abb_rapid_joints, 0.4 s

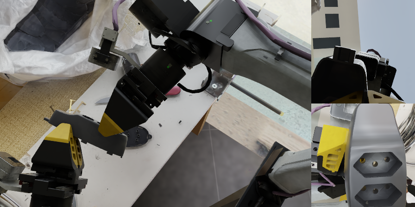R joints -3 81 72 -55 -71 6, 295 -91 273, 20 93 -30, 29 -35 -89, 94. L joints -25 87 40 62 36 -101, 338 -38 282, 45 -87 20, -5 20 98, 3. Camera 144 0 751, 22 -30 -93, -81 -59 0
T_ROB_R: MoveAbsJ [-3.3,81.3,72.3,-55.3,-70.5,5.9], vmax, fine, tool0;
T_ROB_R: g_MoveTo 94.4;
T_ROB_L: MoveAbsJ [-25.2,87.4,40.1,61.8,36.3,-101.2], vmax, fine, tool0;
T_ROB_L: g_MoveTo 2.6;

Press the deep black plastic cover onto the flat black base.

T_ROB_R: MoveAbsJ [-1.0,79.8,70.1,-46.6,-70.7,13.2], vmax, fine, tool0;
T_ROB_L: MoveAbsJ [-25.8,86.6,40.2,64.3,36.2,-102.4], vmax, fine, tool0;
T_ROB_L: g_MoveTo 0.0;
